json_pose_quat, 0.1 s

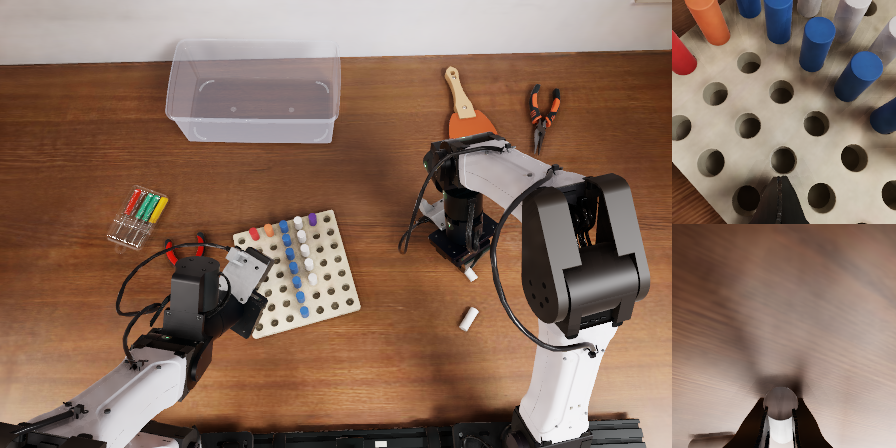R 290 -212 15, -37 -21 -90, 51 -86 -1, 12. L 260 153 29, 54 -36 -76, -55 -84 1, 0. Camera 68 29 794, 37 -2 -93, -3 -100 1
{"right": {"position": [0.290, -0.212, 0.015], "rotation": [0.054, 0.941, 0.258, -0.214], "gripper": 0.012}, "left": {"position": [0.260, 0.153, 0.029], "rotation": [0.103, 0.901, -0.265, 0.329], "gripper": 0.000}}

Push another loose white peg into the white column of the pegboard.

{"right": {"position": [0.282, -0.187, 0.054], "rotation": [0.029, 0.949, 0.291, -0.119], "gripper": 0.000}, "left": {"position": [0.253, 0.157, 0.019], "rotation": [0.098, 0.908, -0.263, 0.311]}}
